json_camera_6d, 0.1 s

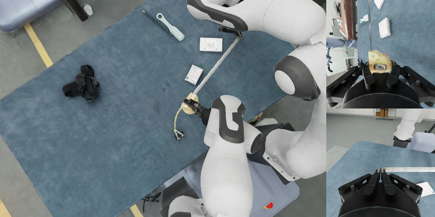R 298 -307 1098, 57 52 64, -62 78 -8, 3. L 112 -9 1105, -55 -36 75, 57 50 65, 61. Camera 1212, -1 -11 -99
{"right": {"position": [0.298, -0.307, 1.098], "rotation": [0.542, 0.354, -0.762, -0.622, 0.779, -0.080], "gripper": 0.003}, "left": {"position": [0.112, -0.009, 1.105], "rotation": [0.614, -0.786, 0.070, 0.567, 0.501, 0.654], "gripper": 0.061}}

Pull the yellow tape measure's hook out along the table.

{"right": {"position": [0.296, -0.305, 1.098], "rotation": [0.547, 0.353, -0.759, -0.620, 0.780, -0.084], "gripper": 0.000}, "left": {"position": [0.112, -0.009, 1.105], "rotation": [0.614, -0.786, 0.070, 0.567, 0.501, 0.654], "gripper": 0.021}}
